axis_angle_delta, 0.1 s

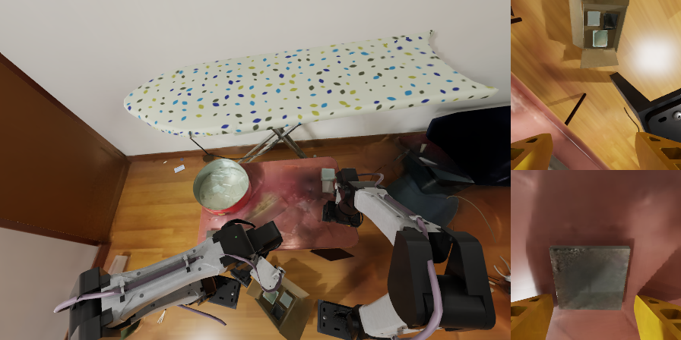R 299 -178 497, -1 0 -100, -4 -100 0, 57. L 87 84 567, -12 -8 -99, -92 39 8, 56. Camera 59 2 1206, 49 19 -85, 20 -97 -11

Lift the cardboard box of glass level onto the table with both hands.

right position: -1.3 1.4 3.0; rotation: -0.24 -0.43 0.87 6.5; gripper: 5.8
left position: 0.5 1.5 -0.5; rotation: 0.16 0.26 0.95 12.1; gripper: 5.5
